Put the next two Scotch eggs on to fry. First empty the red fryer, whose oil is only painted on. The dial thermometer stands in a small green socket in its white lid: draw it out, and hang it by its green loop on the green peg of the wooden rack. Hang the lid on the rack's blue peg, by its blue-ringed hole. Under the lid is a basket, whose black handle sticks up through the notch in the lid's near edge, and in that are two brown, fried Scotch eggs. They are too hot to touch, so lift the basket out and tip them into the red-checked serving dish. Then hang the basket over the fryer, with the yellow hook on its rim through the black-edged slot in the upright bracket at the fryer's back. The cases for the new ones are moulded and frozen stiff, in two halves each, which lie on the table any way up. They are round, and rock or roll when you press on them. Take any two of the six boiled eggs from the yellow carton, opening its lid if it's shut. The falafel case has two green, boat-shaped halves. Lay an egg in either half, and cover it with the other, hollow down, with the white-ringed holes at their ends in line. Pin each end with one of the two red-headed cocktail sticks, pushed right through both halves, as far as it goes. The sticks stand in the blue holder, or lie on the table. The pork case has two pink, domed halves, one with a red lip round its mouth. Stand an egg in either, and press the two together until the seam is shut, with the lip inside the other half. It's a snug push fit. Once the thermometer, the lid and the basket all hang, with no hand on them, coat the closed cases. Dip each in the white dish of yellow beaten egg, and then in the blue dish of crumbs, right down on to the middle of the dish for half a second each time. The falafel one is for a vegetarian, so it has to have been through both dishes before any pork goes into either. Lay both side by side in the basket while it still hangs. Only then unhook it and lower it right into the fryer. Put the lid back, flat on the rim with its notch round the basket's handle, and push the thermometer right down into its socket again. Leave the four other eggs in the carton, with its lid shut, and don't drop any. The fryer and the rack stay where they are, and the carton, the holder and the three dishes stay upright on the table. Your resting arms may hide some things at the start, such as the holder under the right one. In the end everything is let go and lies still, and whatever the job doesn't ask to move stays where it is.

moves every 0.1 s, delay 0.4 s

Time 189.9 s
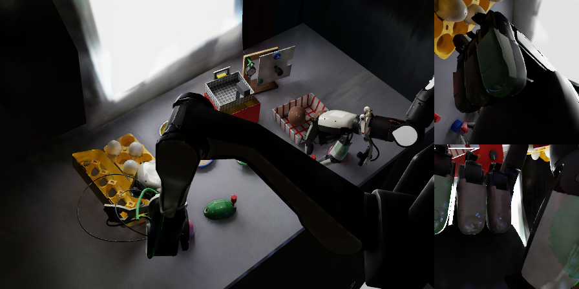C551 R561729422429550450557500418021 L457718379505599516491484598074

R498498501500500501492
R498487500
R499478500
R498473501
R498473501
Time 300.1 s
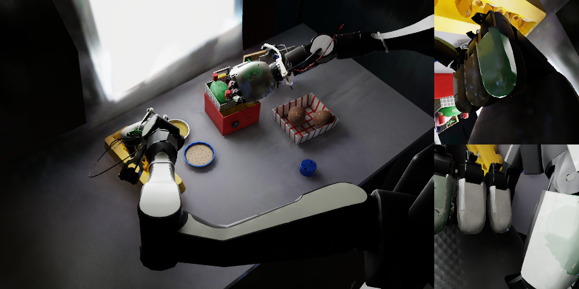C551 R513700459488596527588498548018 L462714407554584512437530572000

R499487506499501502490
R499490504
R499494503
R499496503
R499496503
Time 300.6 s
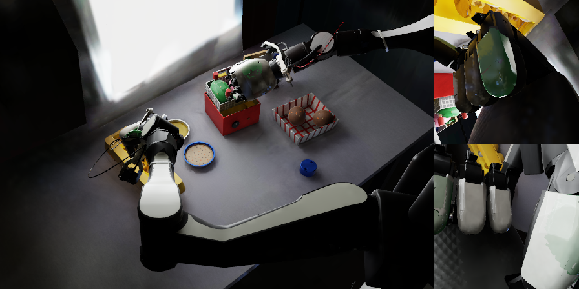C551 R513698459488596524588499548018 L462714407554584512437530572000

R499496503
R499496503
R499496503
R499496503
R500497502
R500498502
R500499502
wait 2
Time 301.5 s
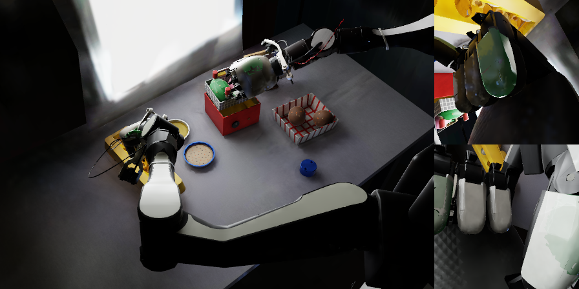C551 R513696459487596523588500548018 L462714407554583512437530572000

R500497500500500499490
R501495499500500497490
R503495495
R504497491
R505500489
R505502488499500499490
R504502493
R502500496
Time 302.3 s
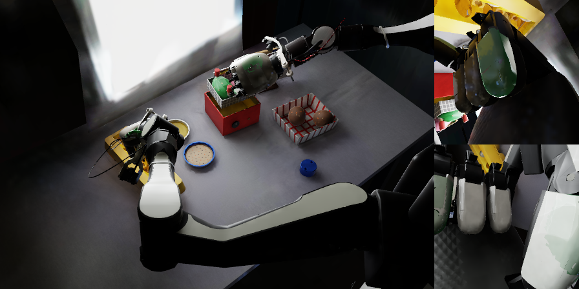C551 R514695459490597524588498547018 L462714407554583512437530572000

R501500499
hold
hold
hold
R500504500499499501490
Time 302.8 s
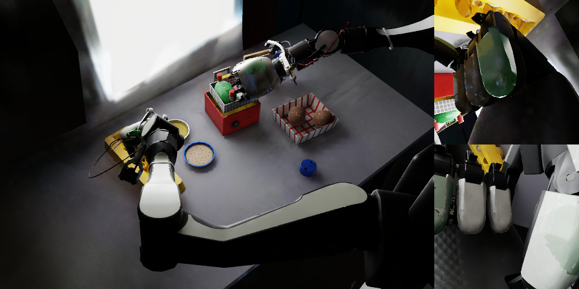C551 R516696456491597523588497547018 L462714407554583512437530572000

R500508500
R501512501498500500490
R500513502
R500508502
R500504501
R498501499
R498501499
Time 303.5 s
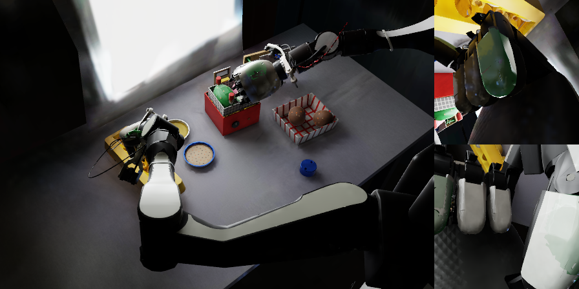C551 R516699456489597521588499548018 L462714407554583512437530572000

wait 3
R499510499499500499490
R500519499
R501526498
R501530498
R501528499
R501527499498500498490
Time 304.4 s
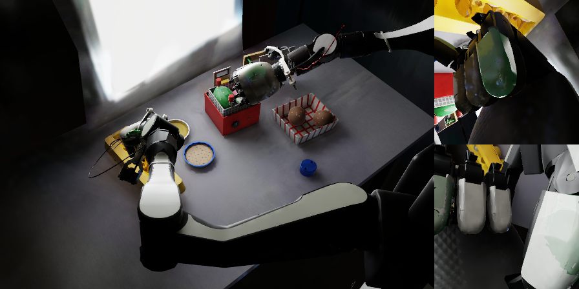C551 R515702456489597521588500548018 L462714407554583512437530572000

R501521499
R501516500
R500508499
R500504499
hold
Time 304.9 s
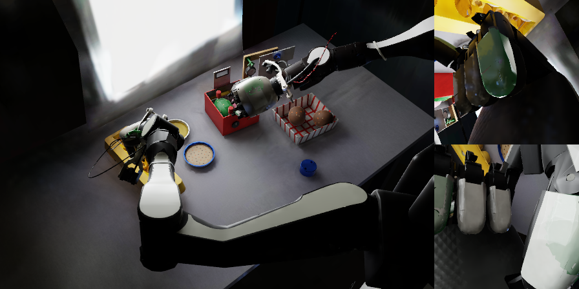C551 R515714456490598519588499548018 L462714407554583512437530572000

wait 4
R500501499499499500533
R500500499500499500533
R503487496500500500525
R505475491499500500515
R509463499506494499510
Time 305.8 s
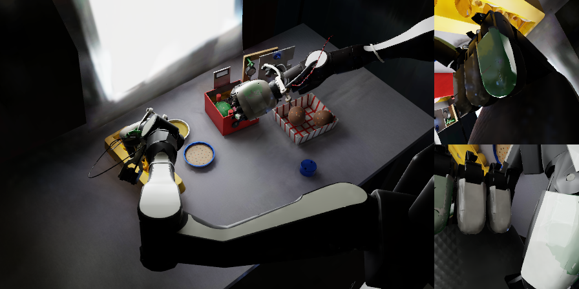C551 R515715456490598520588499548019 L462714407554583512437530572000

R514459510513490497507
R526466529519490492506
R534474543521491488505
R539492548521494486505
R540506548520496486500
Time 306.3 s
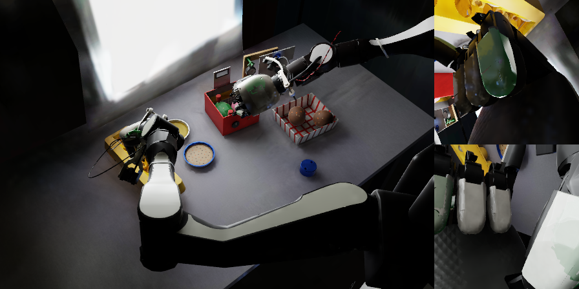C551 R518705457492596528584491554038 L462714407554583512437530572000

R539522546519496486500
R537533542518496486500
R536538535516495486500
R534537530514494487500
R528529523511495490500
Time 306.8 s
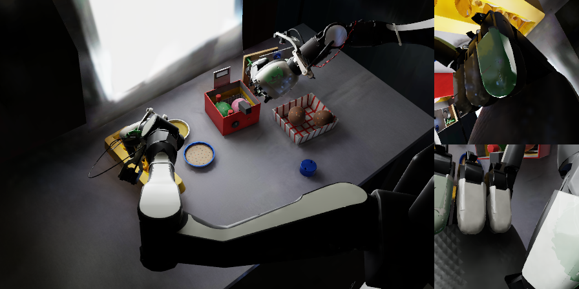C551 R532702477504579562571454554039 L462714407554583512437530572000

R523522518508497492500
R514512510504499496500
R507505504
R502501501
hold
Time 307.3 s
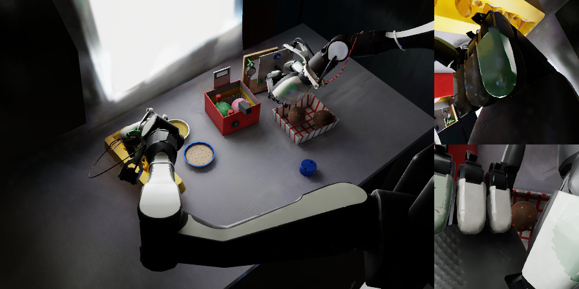C551 R545716490510561579554430547039 L462714407554583512437530572000

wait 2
R502500500
hold
R497504510
R493507521
R493510527
R492511526
R495508514500500498460
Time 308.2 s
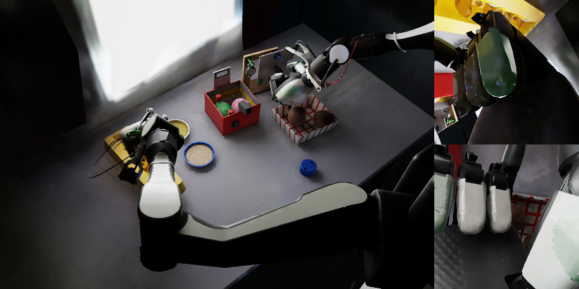C551 R546717492510559580554429546039 L462714407554583512437530572000

R498505505500500498460
R498503499499500499474
R498502497499499500486
R497502496499499500486
R498502496499499500486
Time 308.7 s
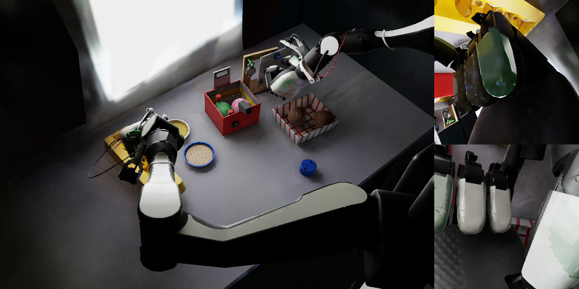C551 R544720503511558581553428544019 L462714407554583512437530572000

R499498495
R499494493
R502495489
R503496486
R505496486
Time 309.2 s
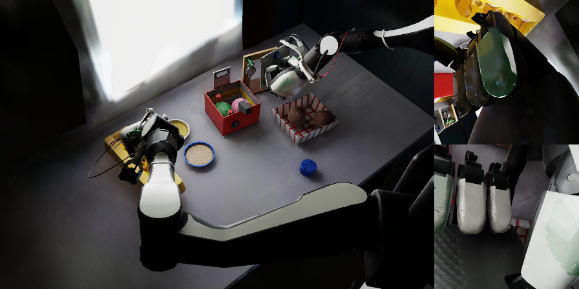C551 R544720503511558581554428544019 L462714407554583512437530572000

R505496487
R507496483
R509496479
R506497485
R503498493
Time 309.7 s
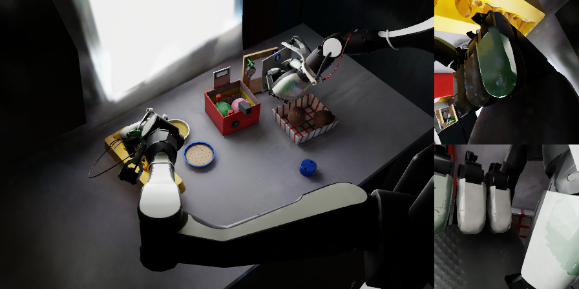C551 R546719497511559580553428546019 L462714407554583512437530572000

R502499499
R502499501
R501499501
hold
hold
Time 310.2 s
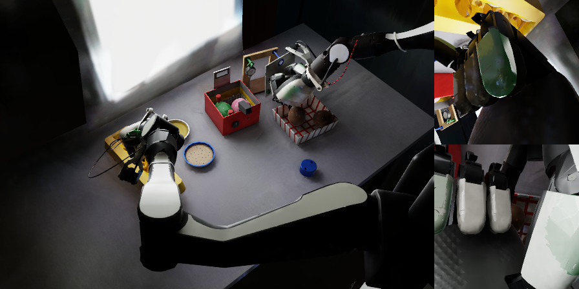C551 R547717492509559580553429546019 L462714407554583512437530572000

R498493495494508503490
R496486491487515506490
R490476484483518508490
R488472480480520509490
R487470474479519509490
R488469472478518509490
R487469469477517508490
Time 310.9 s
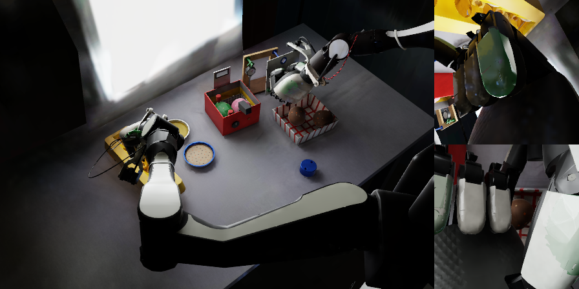C551 R547714489521571567566439545019 L462714407554583512437530572000

R487469468476517508490
R485473470476516507490
R483477474475516506490
R478484478474515506490
R475488484475516506490
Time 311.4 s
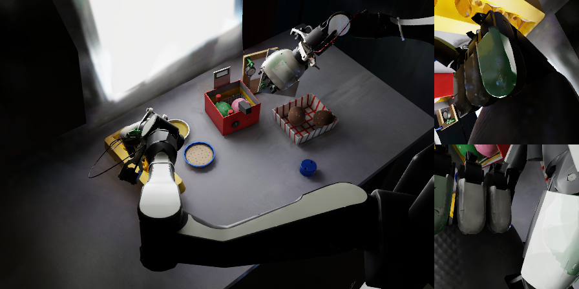C551 R543701475526594522587467536019 L462714407554583512437530572000

R472493491475517505490
R468496495476518505490
R464502502476519505490
R463506506477520505490
R463509512477522504490
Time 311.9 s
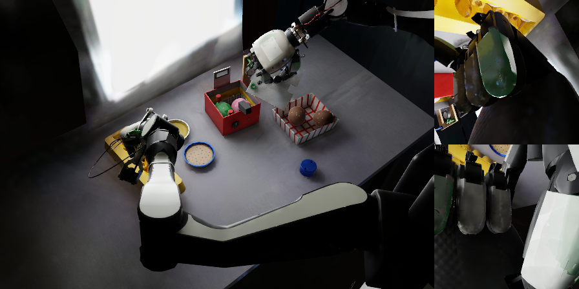C551 R533694463515594470598490519019 L462714407554583512437530572000

R463510515478522504490
R465516518480521504490
R468522520482520504490
R480527513490512501490
R491529507497505499490
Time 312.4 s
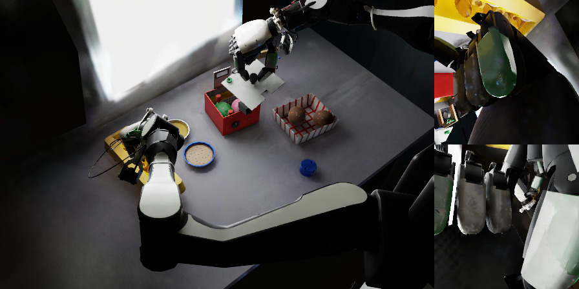C551 R516694466488573433599502485019 L462714407554583512437530572000

R496518500
R498508497
R498501498
R499499498
R499499498
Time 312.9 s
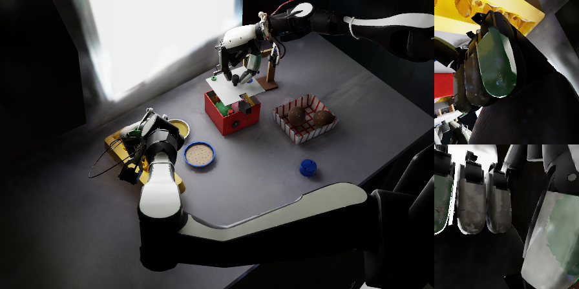C551 R508705472472561425594501466019 L462714407554583512437530572000

R499499498
hold
R498504499500499501490
R496508499501498501490
R497511498
R499513497
R499507497
R499503498
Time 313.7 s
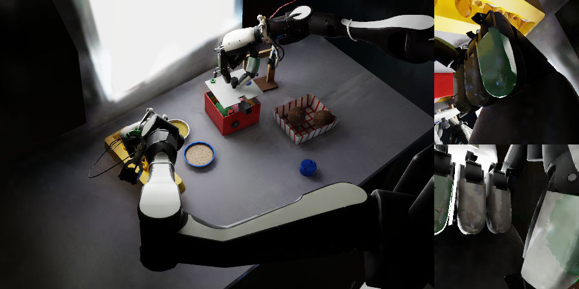C551 R507705472472561426594503466019 L462714407554583512437530572000

R499501498
R499500498
R499499498
R499499498
R499500498
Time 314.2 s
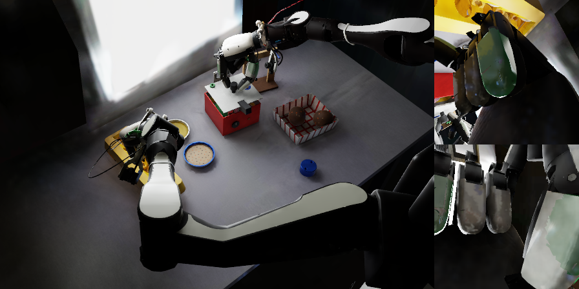C551 R507709472473561426594502467019 L462714407554583512437530572000

R499500498
R499499498
R499499498
R499500498
R499500498
R499500498
R499499498
R499499498
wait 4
R500506498503499503490
R501512498507499506490
R503515498505500503490
R506516499
R504514502
R504515503501500498490
R504514500501499497490
R504514499501500496490
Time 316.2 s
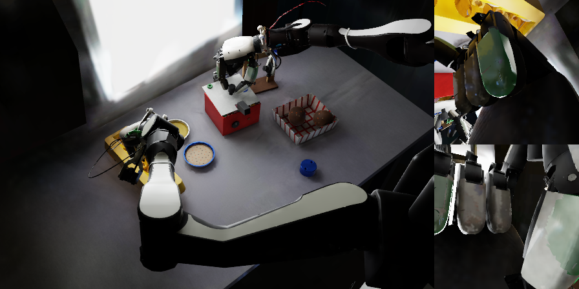C551 R506711472469564429594511468019 L462714407554583512437530572000

R504513499502500496490
R503513499502500497490
R503513500501500497490
R504512499501500497490
R503512498501500497490
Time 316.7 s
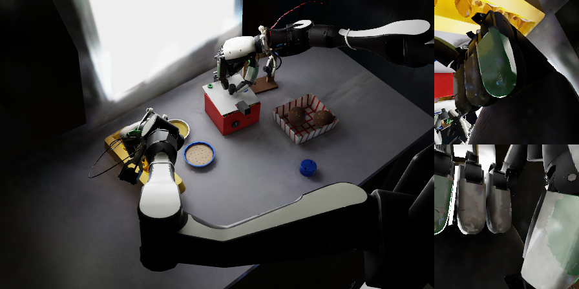C551 R506711472469563429594512469019 L462714407554583512437530572000

R503512498501500497490
R504512500501500497490
R504506498503500498490
R504501495505500500490
R505495494505500501490
R504489494503500502490
R503494498502500502490
